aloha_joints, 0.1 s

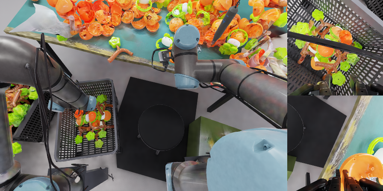R joints 88 -85 126 -153 -99 81, 525 -233 859, 36 -17 -92, 93 12 34, 8. L joints 80 -38 122 -179 -89 39, 510 353 516, 8 1 -100, 76 65 7, 41. Camera 82 -12 1490, 39 -6 -92, -8 -100 3
[1.394, -0.657, 2.135, -3.124, -1.551, 0.686, 0.47, 1.536, -1.482, 2.201, -2.664, -1.729, 1.421, 0.09]

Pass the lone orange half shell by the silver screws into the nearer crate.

[1.387, -0.973, 2.217, -2.838, -1.640, 0.392, 0.37, 1.589, -1.520, 2.312, -2.800, -1.549, 1.024, 0.00]
